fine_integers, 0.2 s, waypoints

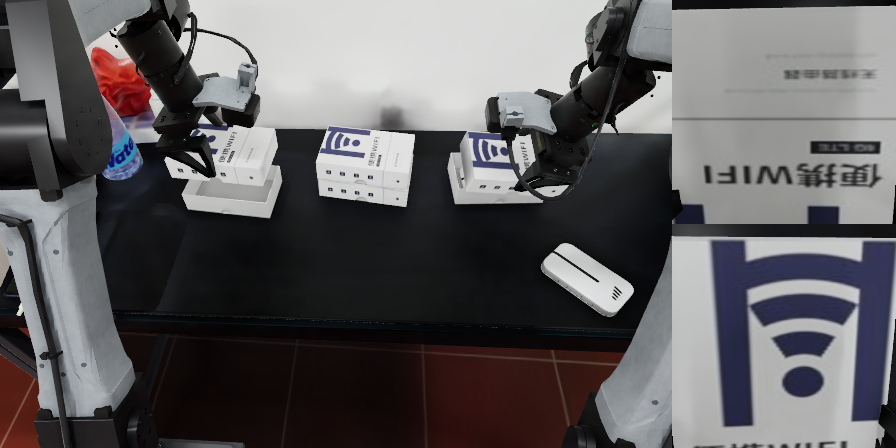R 424 -225 80, 21 37 -90, 97 4 25, 86. L 412 213 104, 1 -26 -97, -99 11 -4, 86. Camera -88 -4 548, 63 6 -77, 6 -100 -3
42350,-22527,7977,-20074,-21919,-6578,8605,41177,21289,10424,19719,-22066,3022,8580

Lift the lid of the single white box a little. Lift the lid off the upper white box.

43176,-21992,7130,-20059,-21824,-6495,7510,41177,21289,10424,19714,-22060,3012,7639
